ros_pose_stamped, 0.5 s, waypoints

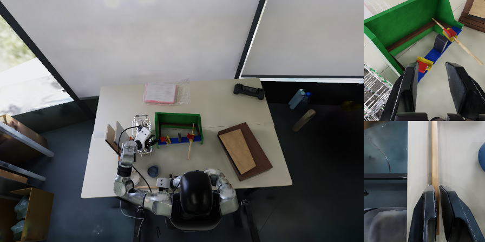R 127 179 11, 3 72 -69, 100 -3 1, 6. L 331 185 233, 55 -65 -53, -74 -67 6, 31. Camera -99 42 1175, 49 0 -87, -3 -100 -2
right_pose: {position: {x: 0.1266, y: 0.1788, z: 0.0108}, orientation: {x: -0.659, y: -0.641, z: -0.287, w: 0.269}}
right_gripper: {position: 0.0060}
left_pose: {position: {x: 0.3306, y: 0.1852, z: 0.2333}, orientation: {x: 0.807, y: -0.338, z: 0.431, w: 0.220}}
left_gripper: {position: 0.0313}

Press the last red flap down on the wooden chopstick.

right_pose: {position: {x: 0.1410, y: 0.1696, z: 0.0545}, orientation: {x: -0.679, y: -0.604, z: -0.302, w: 0.287}}
right_gripper: {position: 0.0000}
left_pose: {position: {x: 0.3378, y: 0.2003, z: 0.2424}, orientation: {x: 0.810, y: -0.319, z: 0.452, w: 0.194}}
left_gripper: {position: 0.0324}
